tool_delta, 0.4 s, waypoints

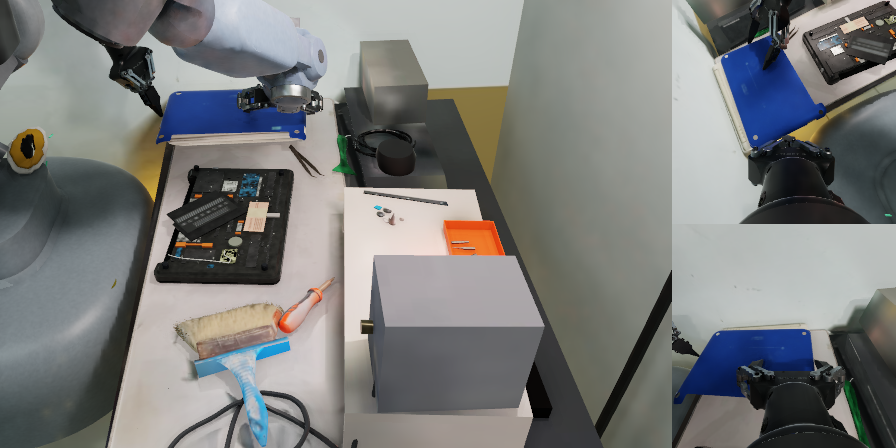R -110 615 1062, -15 69 70, 99 10 11, 103. L -332 616 1065, 33 94 -3, -39 11 -91, 0. Camera 656, 0 64 77, 100 0 0

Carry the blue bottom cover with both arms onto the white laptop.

R513498501506501500500 L492504487502503492500
